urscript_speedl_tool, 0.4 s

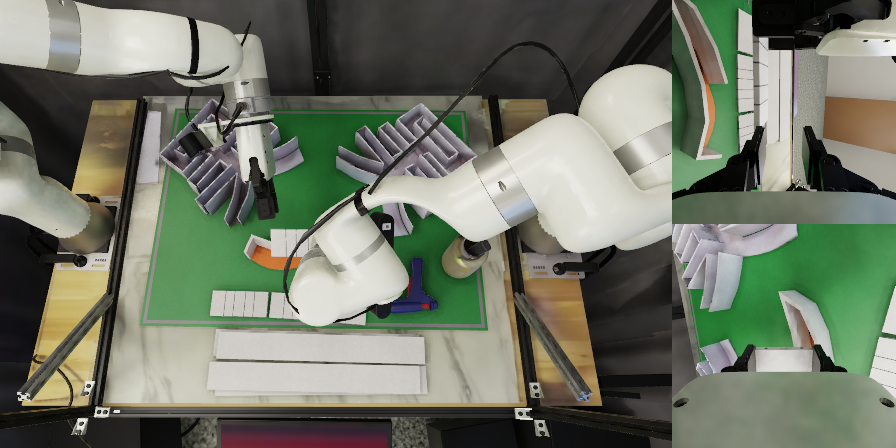R -22 813 252, 2 86 52, -1 52 -86, 54. L -133 756 301, 13 57 -81, 0 -82 -57, 33. Camera 970, -1 94 34, 100 1 0

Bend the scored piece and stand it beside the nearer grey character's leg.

speedl(in_tool([0.007, 0.022, -0.047, 0.14, -0.03, 0.00]), a=5) # right
rq_move(134) # right
speedl(in_tool([0.039, 0.003, 0.034, -0.01, -0.11, 0.01]), a=5) # left
rq_move(162) # left
